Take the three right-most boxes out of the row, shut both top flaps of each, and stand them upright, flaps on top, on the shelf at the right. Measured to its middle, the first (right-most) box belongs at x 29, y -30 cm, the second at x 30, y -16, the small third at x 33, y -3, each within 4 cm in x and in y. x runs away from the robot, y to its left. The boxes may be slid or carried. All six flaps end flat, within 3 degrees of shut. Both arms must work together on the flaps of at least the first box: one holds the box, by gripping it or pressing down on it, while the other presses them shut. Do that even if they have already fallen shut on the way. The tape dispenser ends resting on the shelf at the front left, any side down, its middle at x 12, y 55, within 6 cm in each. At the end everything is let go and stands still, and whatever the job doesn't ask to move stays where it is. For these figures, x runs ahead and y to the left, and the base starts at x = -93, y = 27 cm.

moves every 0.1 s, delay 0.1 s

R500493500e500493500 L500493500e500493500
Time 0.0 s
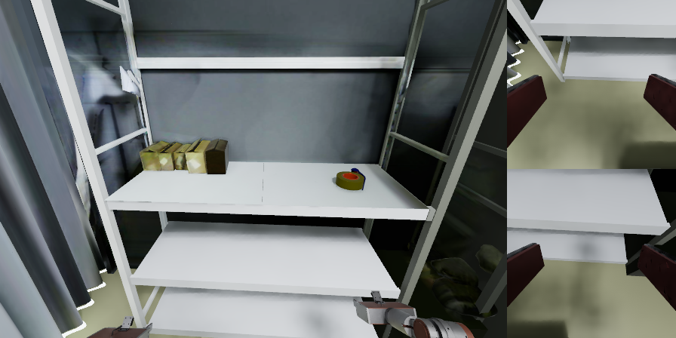C522 R607697393502567574600499498084e611657255 L395707379500567575600501499084e389660240 E500523

R502485501e501486500 L495488500e499486500
R503480501e501482500 L496484500e499482500
R502481500e501482500 L497483500e499482500
R501482500e501482500 L497483499e499482499
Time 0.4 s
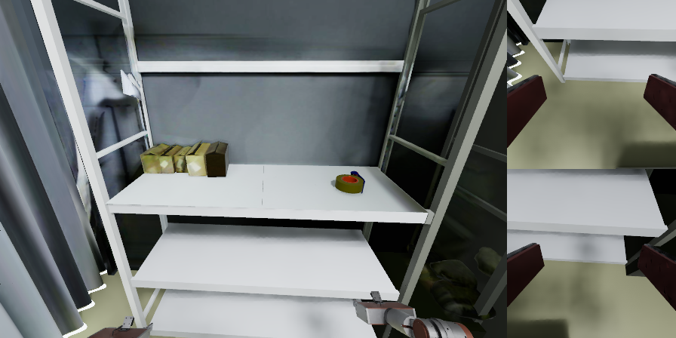C523 R606702392501567574600499500084e612662255 L395711376499567575600501500084e391664237 E500523

R502481501e501482500 L497483499e499482499
R502481501e500482500 L498483500e499482500
R501481500e500482500 L498483500e499482500
R501481500e501483500 L497484500e499483500
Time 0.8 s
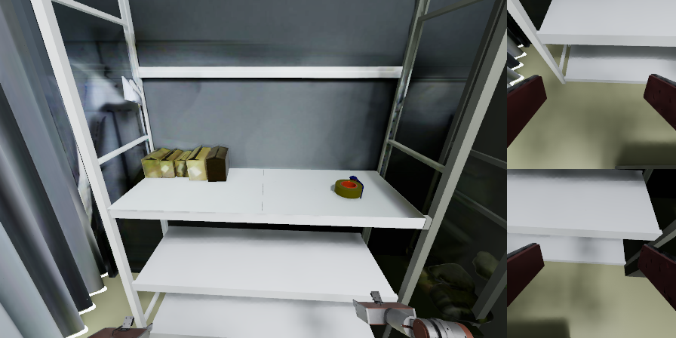C523 R608698395501567574600499499084e612658257 L396708380500567575600501499084e391661241 E500523

R502481500e501483500 L497483500e499483500
R502482501e501482500 L497483500e499482500
R501481501e501482500 L497484499e499482500
R502480500e501482500 L497483499e499482500
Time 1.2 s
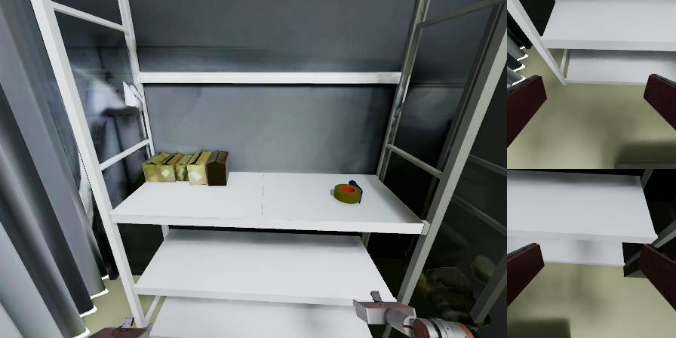C523 R607697399501567574600499500084e612657261 L395707382499567575600501500084e391660243 E500523

R502482500e501482500 L497483500e499482500
R502481501e500482500 L498483500e499482500
R502481501e500482500 L498483500e500482500
R501481500e501482500 L497484500e499482500
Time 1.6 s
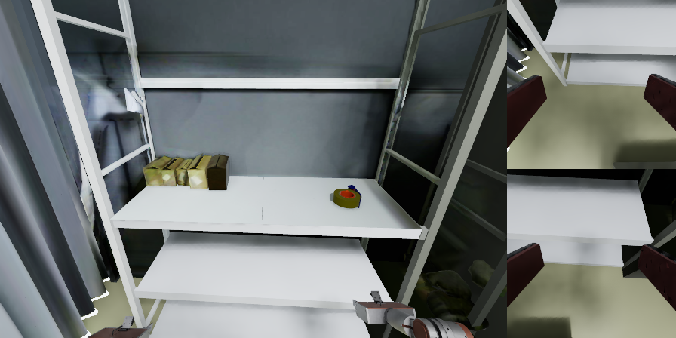C523 R610692394501567574600499500084e615652256 L398702377499567575600501500084e394655238 E500523

R501481500e501482500 L497483500e499482500
R502481501e501482500 L497483499e499482500
R502482501e500482500 L497483499e499482499
R501482500e500482500 L497483500e499482500
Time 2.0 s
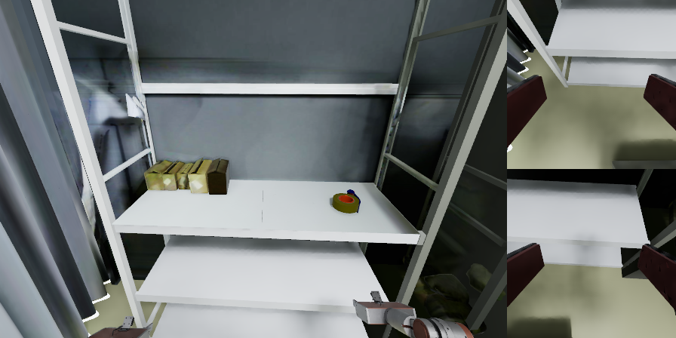C523 R603696397501567574600499500084e608657259 L391706380499567575600501500084e387659242 E500523

R501481500e501482500 L497484500e499482500
R502481500e501482500 L497484500e499482500
R502481500e501482500 L498483500e499482500
R501481501e501482500 L497483500e499482500
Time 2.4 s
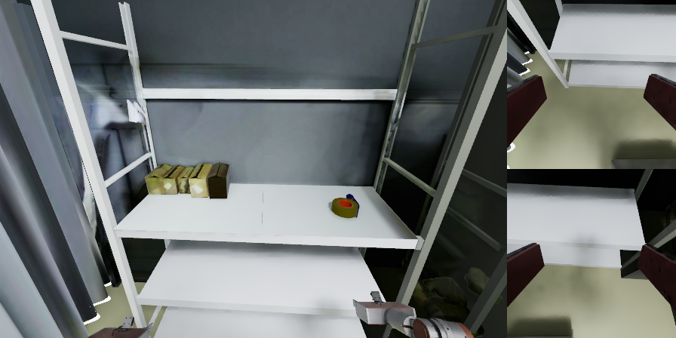C523 R607695393501567574600499499084e611656255 L395705378500567575600501499084e390658240 E500523

R501483501e501484501 L497485500e499485500
R502491500e500492500 L497492499e499492499
R502497500e500497500 L497498499e499497499
R501498500e501499500 L497501500e500499500
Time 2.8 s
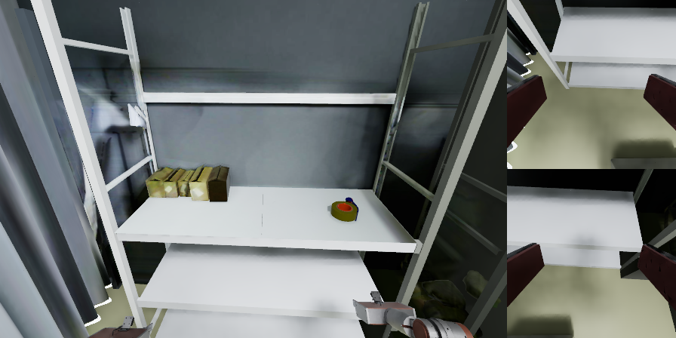C523 R607700394501567574600500499084e612660256 L395709379500567575600501499084e390663240 E500523

R501498501e501499500 L497500500e500499500
R502498501e501499500 L498500500e499499500
R502498500 L498500500
R502499500 L497500500
R502499501 L497501500
R501498501 L497501499
R501498500 L497500499
R502498500 L497500500
R502499500 L497501500
R502498501 L497501500
R502498501 L498500500
R501498500 L498500499
R501499500 L497501499
R502499501 L497501500
R502498501 L497500500
R502498500 L497500500
R501499500 L497500500
L497500500
R502498501 L497501499
R502498501 L497501499
R501498500 L498500500
R502498500 L498500500
R502499500 L497501500
R502499500 L497500500
R501498501 L497500500
R501498501 L497501500
L497500500
R503485500 L500488503
R505471500 L503476506
R506453500499500500500 L507463510
R507441499 L510453513
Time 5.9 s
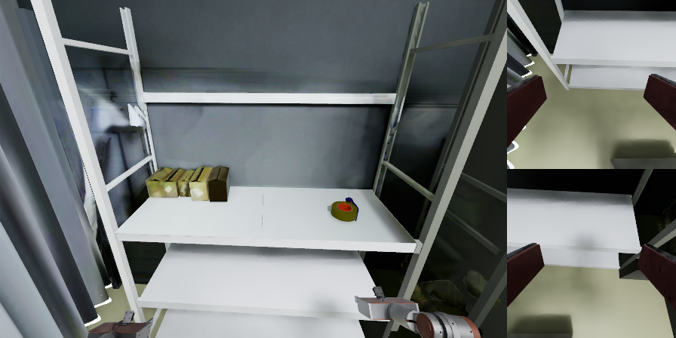C523 R608694393501567574600499499084e612660257 L396705380499567575600501500084e390663242 E500523

R509434501 L511446516
R509431500499500500500 L511443517
R509429501 L512442518
R509430501499500500500 L512442517
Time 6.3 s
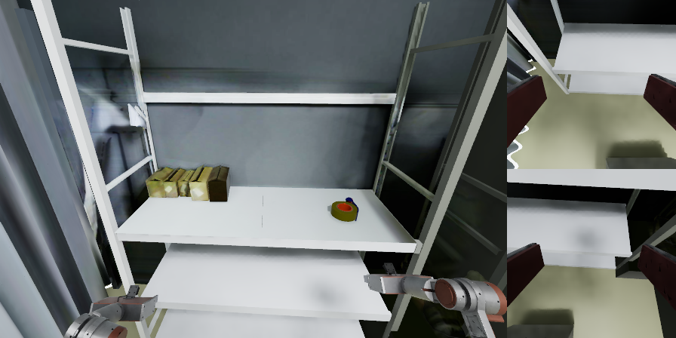C523 R611663393501569572600499499084e617655270 L403679387500567574600501500084e394661256 E500523

R508432501 L511441517
R508434502499500500500 L511442517500500499500
R506450500 L512441518
R505462501 L513441518
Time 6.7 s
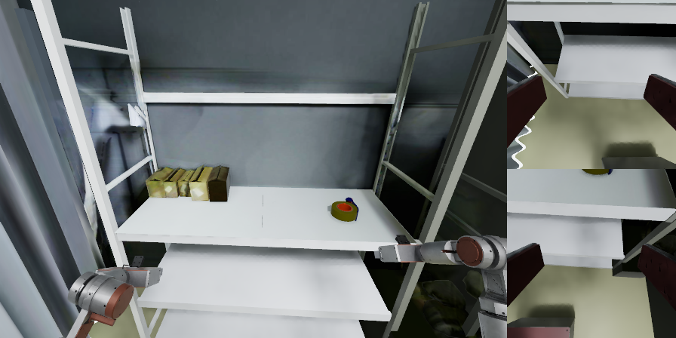C523 R615636393501571571600499499084e620646287 L408654394500567574600501499084e398656276 E500523

R503480500 L512441518
R501494500 L512440518
L512444516e501466547
L511448515e498465543
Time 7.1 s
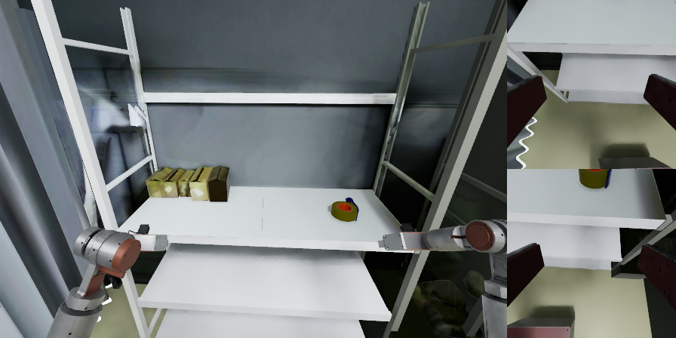C523 R616628393501570571600499499084e621642293 L415629401500567574600500499084e403645296 E500523

L507459513
L505468510
L501483505
L499496502
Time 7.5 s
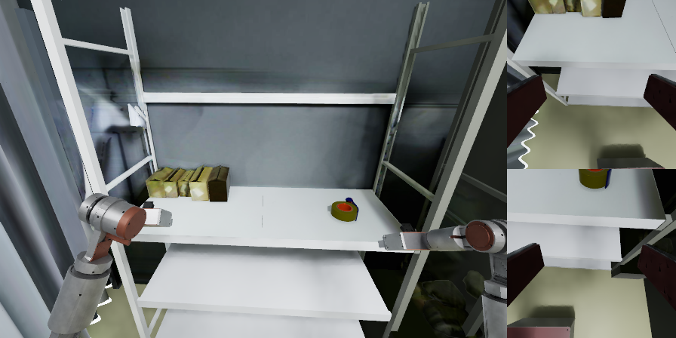C523 R616628393501570571600499499084e621642293 L419613405500566575600501499084e404634309 E500523

L498501501
L498501501
L498500500
L498500500
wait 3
B505500499
B510501499
B515502499
B518502499
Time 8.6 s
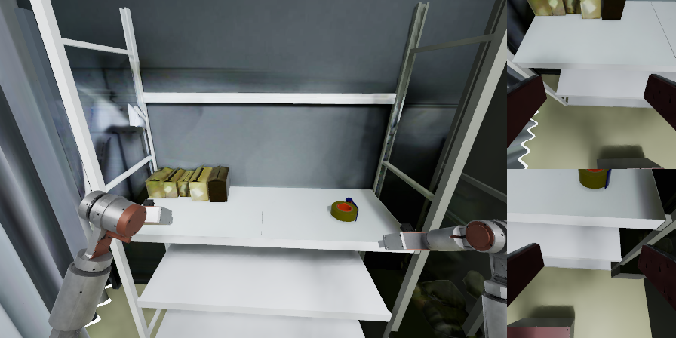C523 R616628394501570571600499499084e621642294 L419613406500566575600501499084e404633311 E500523

B520503499
B520503499
B520504499
B520504499
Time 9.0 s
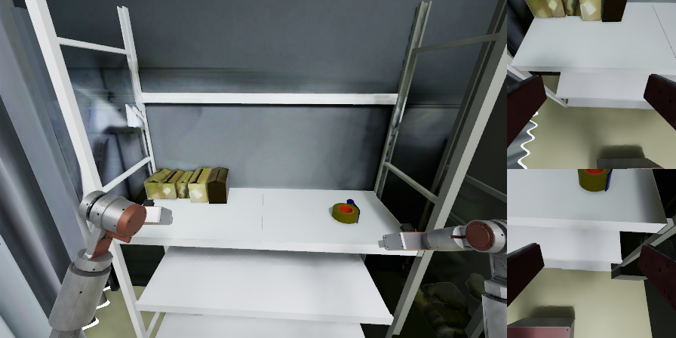C522 R617624395501570571600499499084e623637295 L420608406500566575600501499084e406628311 E500523

B520504499
B520503499
B520503499
B520503499
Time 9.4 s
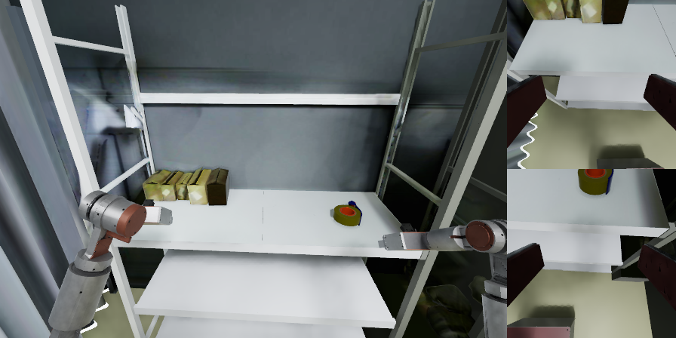C523 R618628394501570571600499500084e624641294 L421612405500566575600501499084e407633310 E500523

B520503499
B519504499
B519504498
B519504499
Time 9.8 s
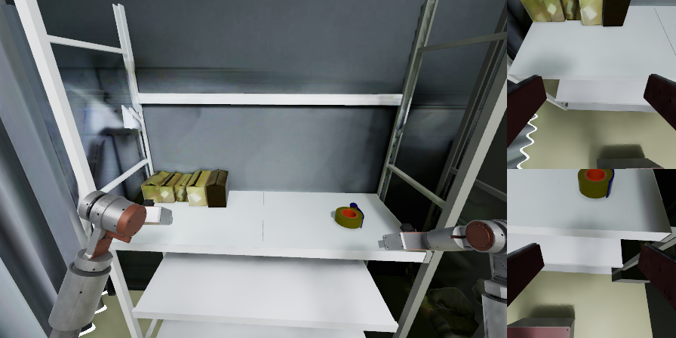C523 R617630394501570571600499499084e623643294 L420614406500566575600501499084e406634311 E500523

B520503499
B520503499
B520503499
B520504499
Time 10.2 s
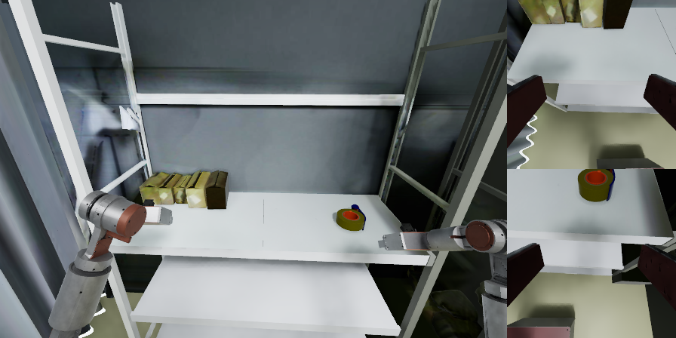C523 R614631398500570571600499500084e621644298 L417615407499566575600501500084e404636312 E500523

B520504499
B520504499
B520503498
B520503498
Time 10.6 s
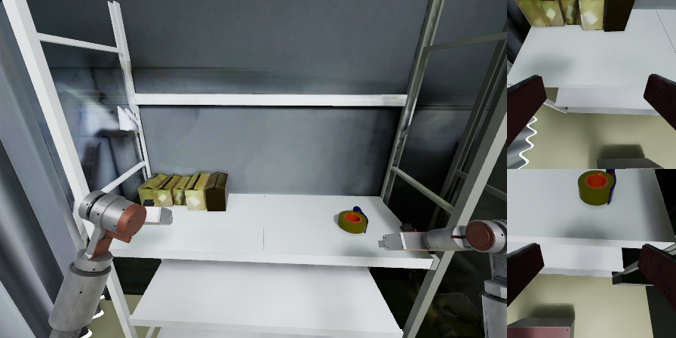C523 R618631396501570571600499499084e624644296 L421615408500566575600501499084e407635312 E500523

B520503499
B520504499
B520504499
B520504499
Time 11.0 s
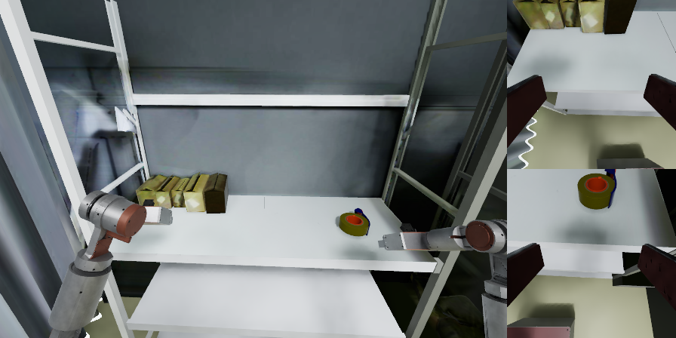C523 R615628394501570571600499499084e621641294 L418612407501566575600501499084e404632312 E500523

B520504499
B520503499
B519503499
B519503499
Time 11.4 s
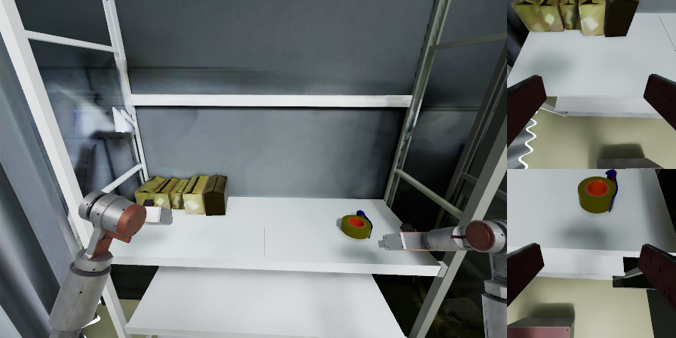C523 R618627393501570571600499499084e623640293 L421611404500566575600501499084e407632309 E500523

B519503498
B520504499
B520504499
B520504499
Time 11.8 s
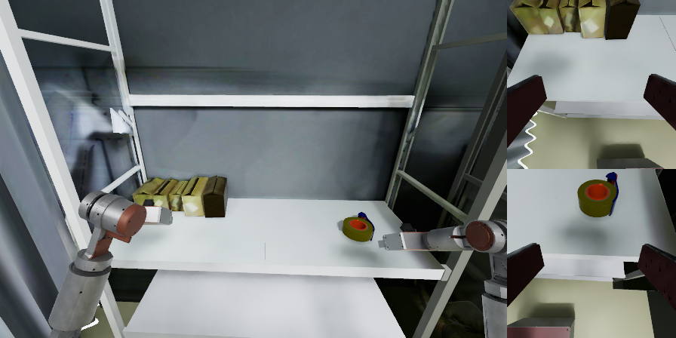C523 R616627394501570571600499499084e622641294 L419612406501566575600501498084e405632311 E500523

B520504499
B520503498
B520503498
B520503499
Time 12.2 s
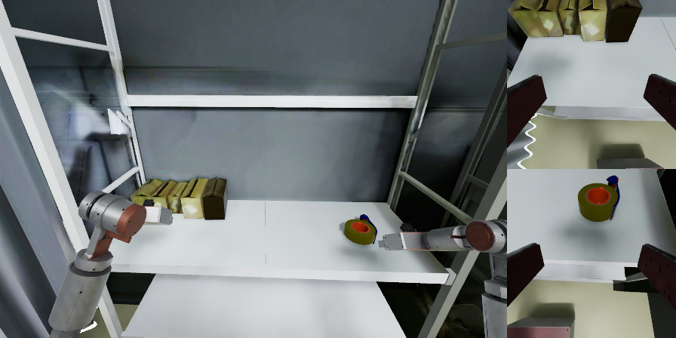C523 R618629398501570571600499499084e623642298 L421613410501566575600501499084e406633315 E500523

B520503499
B520504499
B520504499
B520504499
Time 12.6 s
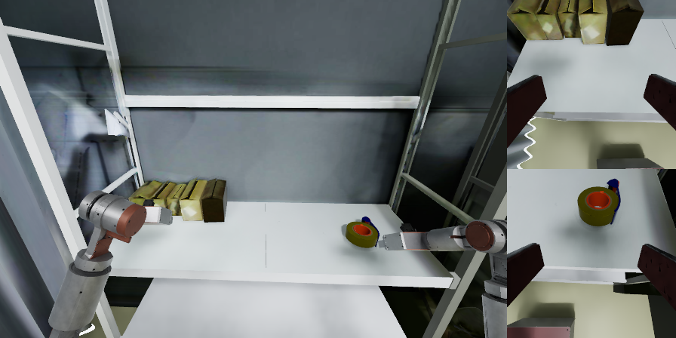C523 R614631394501570571600499500084e620644294 L417615405500566575600501499084e403635310 E500523

B520504499
B519503499
B519503499
B519503499
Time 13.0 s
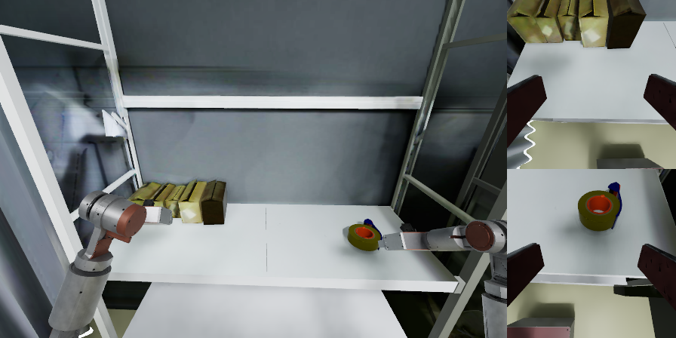C523 R618628394500570571600499500084e624642294 L421613405500566575600501500084e407633309 E500523

B520504499
B520504498
B520504498
B520504498
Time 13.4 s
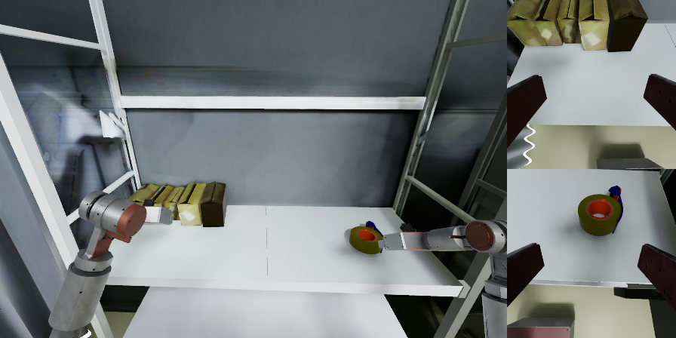C523 R615629394501570571600499499084e621642295 L418613406500566575600501499084e404633311 E500523

B520503499
B520503499
B520503499
B520503499
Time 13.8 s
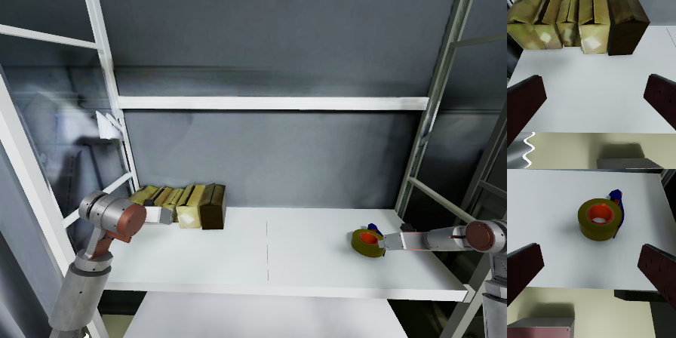C523 R616629395501570571600499499084e621642295 L419613407500566575600501499084e404633312 E500523

B520504499
B520504499
B519504499
B519504499
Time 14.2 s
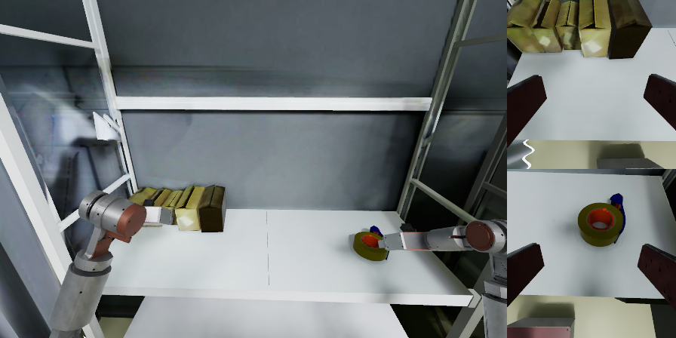C523 R615630393501570571600499500084e621644294 L418614404500566575600501499084e404635309 E500523

B519503499
B520503499
B520503499
B520504499
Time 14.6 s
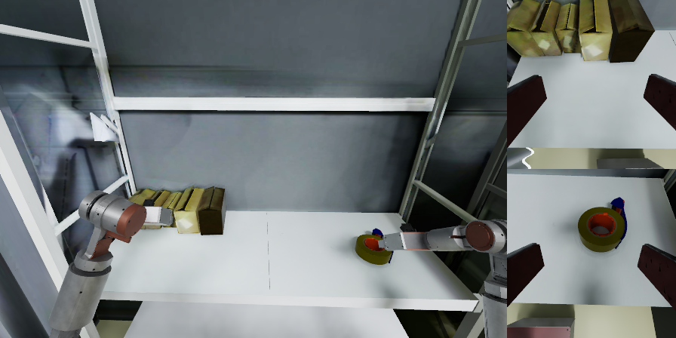C522 R615627395500570571600499500084e621641295 L418611406500566575600501500084e404632310 E500523

B520504499
B520504499
B520504499
B520503499
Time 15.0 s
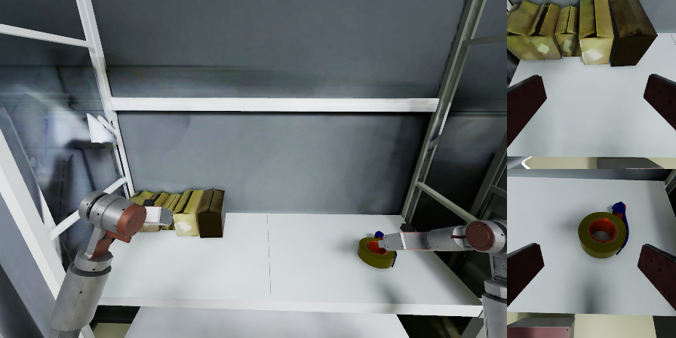C523 R616628392501570571600499500084e622641292 L419612403500566575600501499084e405632308 E500523

B520503498
B520503498
B520503499
B520504499
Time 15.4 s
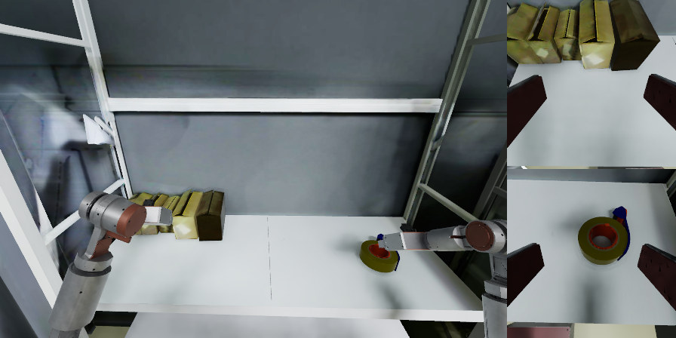C523 R615631390502570571600499498084e620645290 L418615404501566575600501498084e403636309 E500523

B520504499
B519504499
B519504499
B519503499
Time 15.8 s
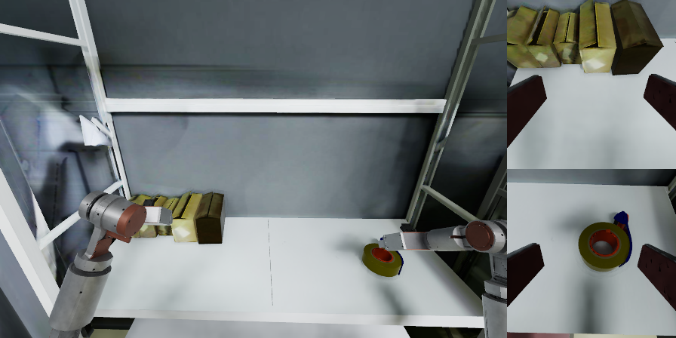C523 R616624398500570571600499501084e624638298 L419609406499566575600501501084e407629310 E500523

B520503498
B520503498
B520504499
B520504499
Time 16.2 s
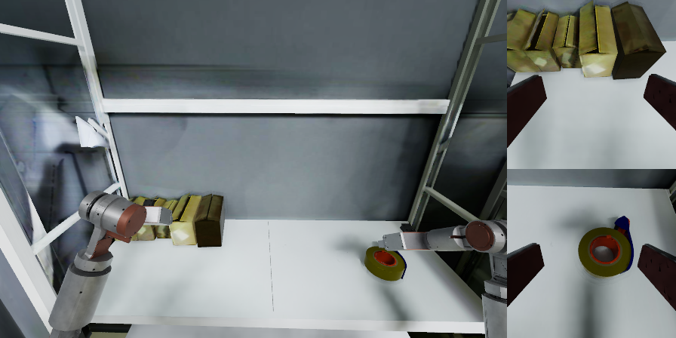C523 R615631398501570571600499499084e621644298 L419615409500566575600501499084e404636314 E500523

B520504499
B520504499
B520503499
B520503499
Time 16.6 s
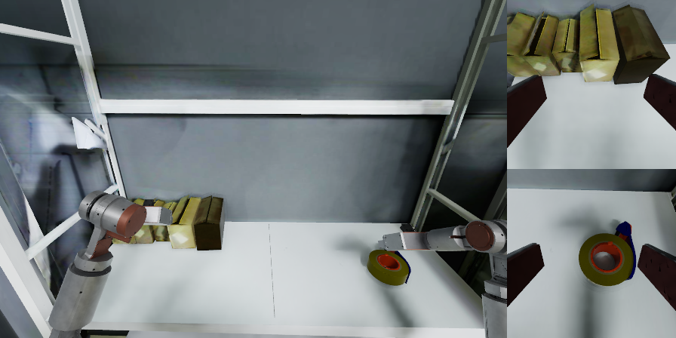C523 R616628393502570571600499498084e620641293 L419612408501566575600501498084e403633313 E500523

B520503499
B520503498
B519504498
B519504499
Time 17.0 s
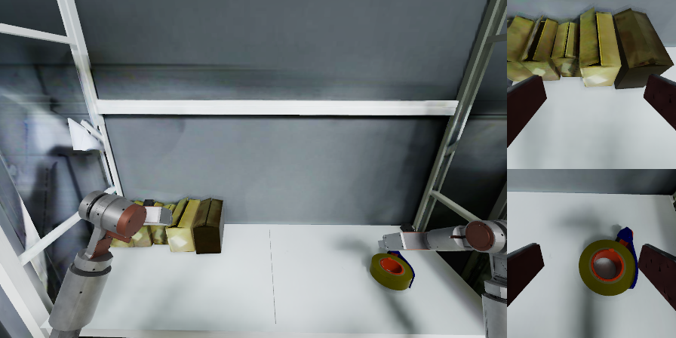C523 R616624394501570571600499499084e622637294 L419608406501566575600501499084e405628311 E500523

B519504499
B520504499
B520503499
B520503499
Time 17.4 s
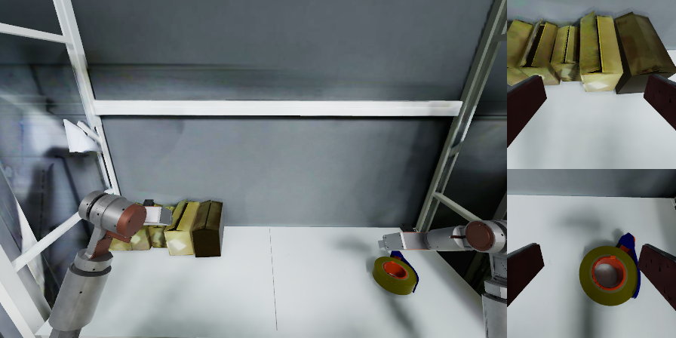C523 R617631392501570571600499499084e623644292 L420615404500566575600501499084e406635309 E500523

B520503499
B520504499
B520504499
B520504498
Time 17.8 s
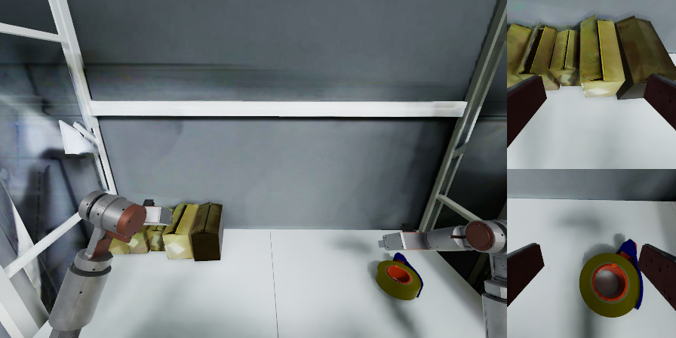C523 R614626390501570571600499499084e619640290 L417610402501566575600501498084e402631307 E500523

B520504498
B520503499
B520503499
B519503499
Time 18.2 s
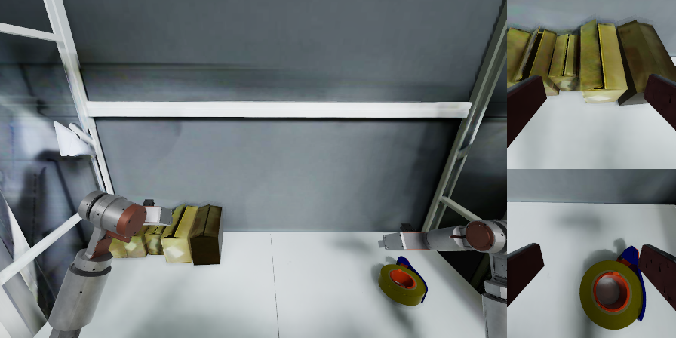C523 R617630395501570571600499499084e622643295 L420614407500566575600501499084e406635312 E500523

B519504499
B519504499
B520504499
B520503499
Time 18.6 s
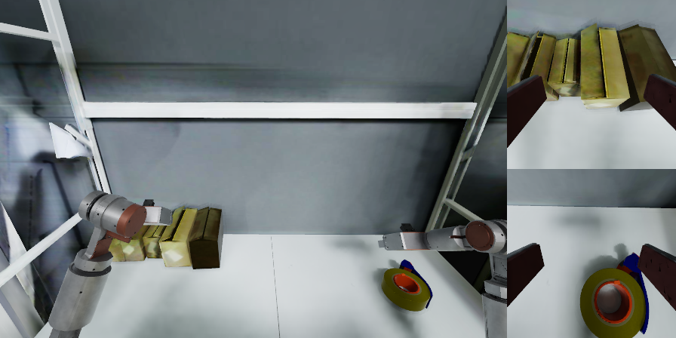C523 R617627394501570571600499500084e623640294 L420611404500566575600501499084e406631309 E500523

B515503499
B510502499
B505502499
hold
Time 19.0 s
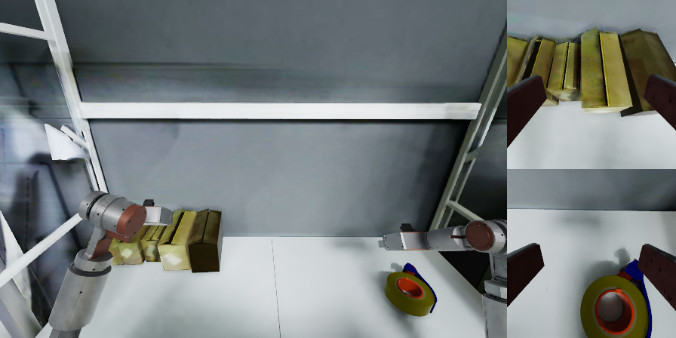C523 R618630394501570571600499499084e623643294 L421614406501566575600501499084e406634311 E500523

hold
hold
E500627
E500627
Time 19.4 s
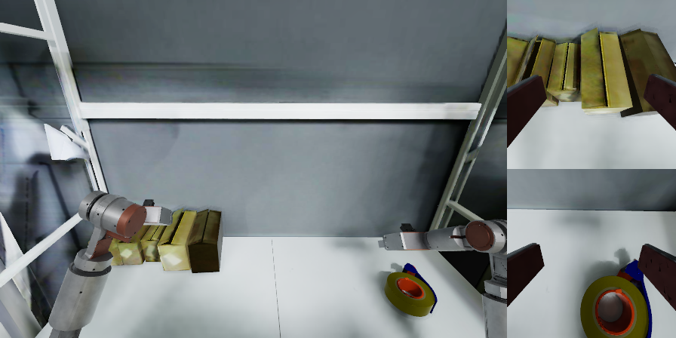C523 R615628394501570571600499500084e621642294 L418612405500566575600501499084e404633309 E500523

E500581
E500521
hold
hold
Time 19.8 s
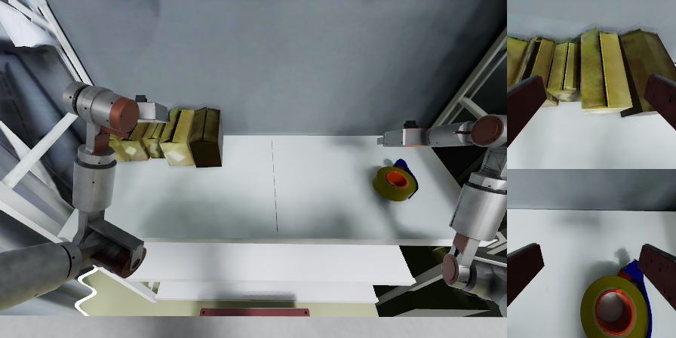C548 R615622391502570571600499498084e620636291 L419607405501566575600501498084e403627310 E500548

R499505493499496500500
R499511487497491500500
R500519478495486499500
R499525471494482499500
R499529468493479499500
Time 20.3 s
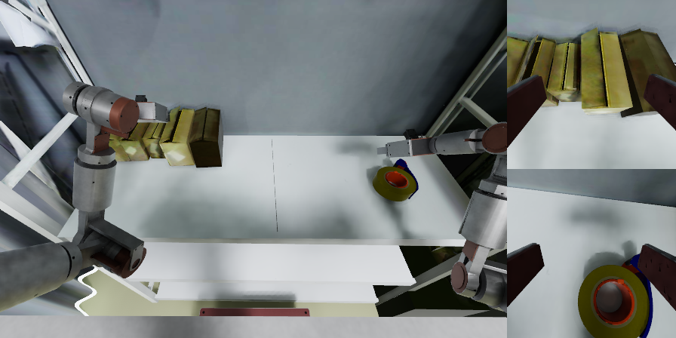C548 R614628384490574567599499516084e625638286 L419607405501566575600501498084e403627310 E500548

R500530466492478499500
R500525474494484499500
R500521482496489499500
R500519490498495500500
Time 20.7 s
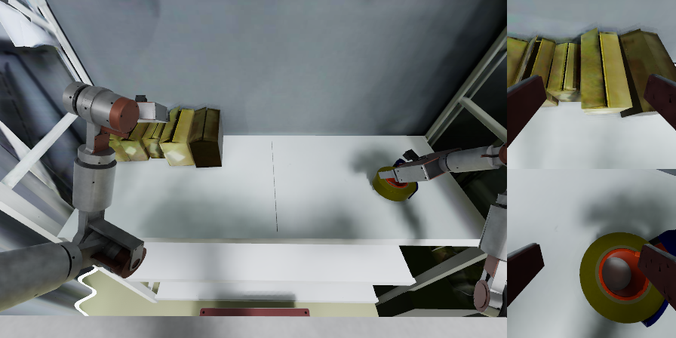C548 R614639373476580555591500541084e633639278 L419607405501566575600501498084e403627310 E500548

R500517496
R500510498
R500502499
hold
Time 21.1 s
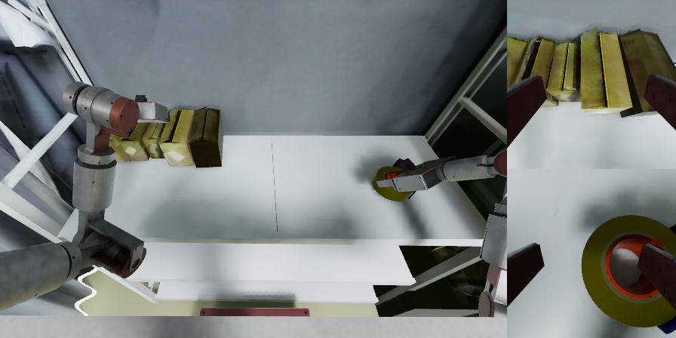C548 R614646370473581552590501545084e633642272 L419607405501566575600501498084e403627310 E500548

hold
R501506504
R502513508
R501516506
R500516503
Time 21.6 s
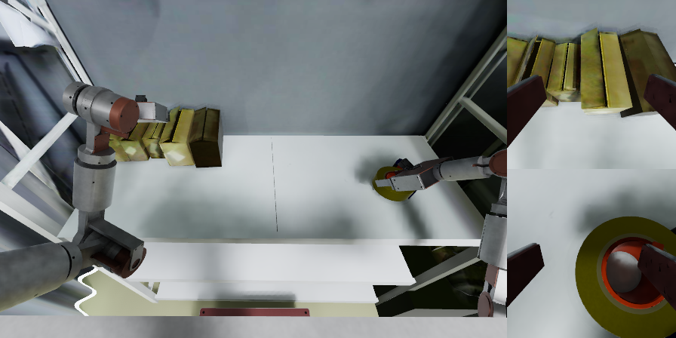C548 R615648372473581553590501545084e633642272 L419607405501566575600501498084e403627310 E500548

R500516501
R500516500
R500516500
R500515500
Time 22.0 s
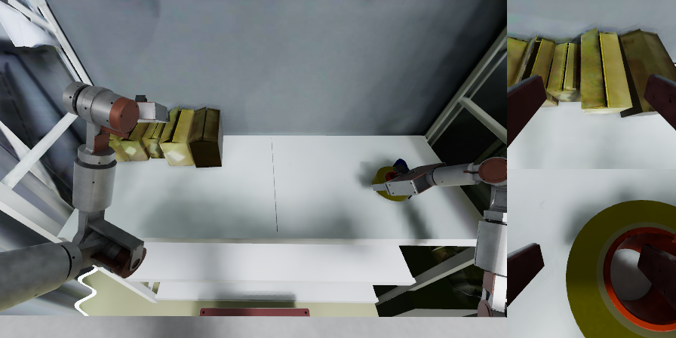C548 R615656373473581553590501545084e632644268 L419607405501566575600501498084e403627310 E500548

R500508500500500500460
R500502500500500500460
R500500500500500500460
R500499500500500500460
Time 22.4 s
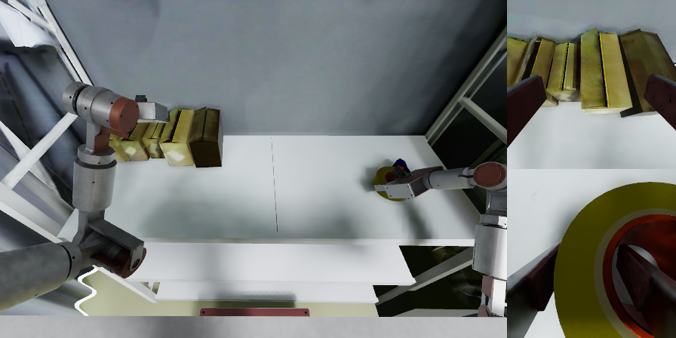C548 R615659373474581553590500544043e631645266 L419607405501566575600501498084e403627310 E500548

R500499500500500500460
R500500500500500500460
R500500500500500500460
R500489500
R500479500
